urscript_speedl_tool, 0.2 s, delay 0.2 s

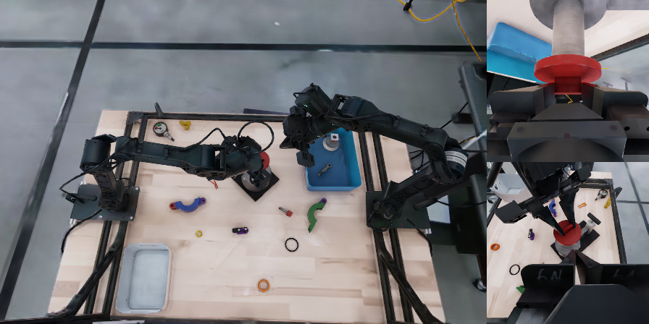R 126 796 421, -62 78 -4, -6 0 100, 0. L 48 844 403, 57 66 50, -67 2 74, 30. Camera 1031, 1 91 42, 100 -1 0

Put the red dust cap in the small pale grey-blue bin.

speedl(in_tool([0.000, 0.000, 0.000, 0.00, 0.00, 0.00]), a=5) # right
rq_move(255) # right
speedl(in_tool([-0.034, 0.003, -0.032, 0.00, 0.00, 0.00]), a=5) # left
rq_move(255) # left
